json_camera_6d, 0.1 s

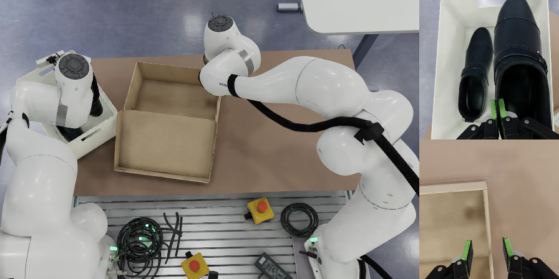R 32 -171 1233, 1 41 91, 99 13 -7, 49. L -443 -132 1138, -36 12 93, 70 -62 35, 7. Camera 1177, -1 -40 -92
{"right": {"position": [0.032, -0.171, 1.233], "rotation": [0.151, -0.903, 0.402, 0.988, 0.134, -0.071], "gripper": 0.049}, "left": {"position": [-0.443, -0.132, 1.138], "rotation": [-0.622, -0.771, -0.136, 0.697, -0.625, 0.352], "gripper": 0.007}}

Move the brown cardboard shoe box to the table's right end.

{"right": {"position": [0.034, -0.166, 1.244], "rotation": [0.151, -0.906, 0.396, 0.989, 0.134, -0.070], "gripper": 0.032}, "left": {"position": [-0.446, -0.115, 1.180], "rotation": [-0.622, -0.769, -0.144, 0.697, -0.628, 0.346], "gripper": 0.000}}
